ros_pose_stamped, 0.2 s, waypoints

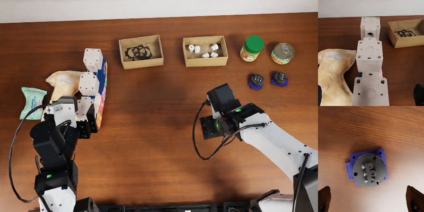R 267 -147 65, 23 4 -97, 17 -99 -1, 74. L 303 275 183, 91 -5 -42, -5 -100 0, 88. Camera 19 37 900, 36 0 -93, -3 -100 -1
right_pose: {position: {x: 0.2672, y: -0.1475, z: 0.0653}, orientation: {x: -0.990, y: -0.083, z: -0.115, w: 0.013}}
right_gripper: {position: 0.0745}
left_pose: {position: {x: 0.3033, y: 0.2746, z: 0.1830}, orientation: {x: 0.843, y: -0.020, z: 0.538, w: 0.015}}
left_gripper: {position: 0.0885}

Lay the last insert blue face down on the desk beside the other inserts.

right_pose: {position: {x: 0.2709, y: -0.1465, z: 0.0490}, orientation: {x: -0.990, y: -0.083, z: -0.113, w: 0.013}}
right_gripper: {position: 0.0748}
left_pose: {position: {x: 0.3034, y: 0.2746, z: 0.1830}, orientation: {x: 0.843, y: -0.020, z: 0.538, w: 0.016}}
left_gripper: {position: 0.0894}
